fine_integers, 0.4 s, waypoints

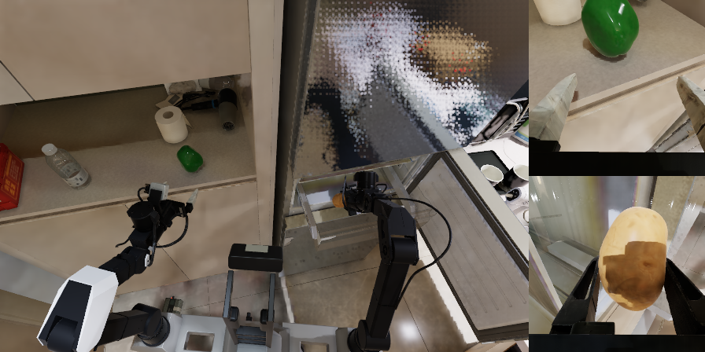R 453 -297 118, 53 17 -83, -79 -26 -56, 54. L 342 261 319, 96 -17 -22, -18 -98 -1, 100. Camera -94 -30 1048, 57 4 -82, 6 -100 -1
45314,-29750,11790,-21272,15367,-4707,5394,34193,26117,31931,23704,-2182,18884,9994

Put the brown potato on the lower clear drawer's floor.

45284,-32437,7063,-21838,16602,-3966,1345,35228,26660,31721,23810,-1963,18964,10100
